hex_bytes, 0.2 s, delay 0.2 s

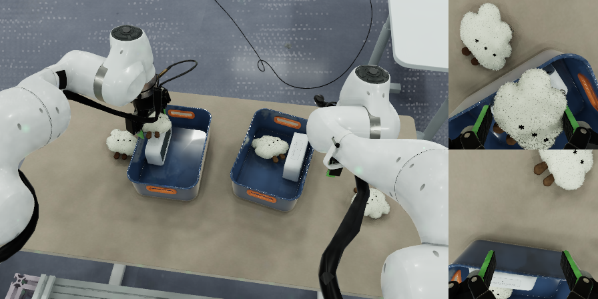R 290 951 598, 0 100 -1, -17 -1 -99, 89. L -209 952 719, -1 100 0, 61 1 79, 89. Camera 1064, 0 83 56, 100 0 0

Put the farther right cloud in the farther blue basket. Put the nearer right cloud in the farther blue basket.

A349037F58008008000019426F07FC7FC813859000
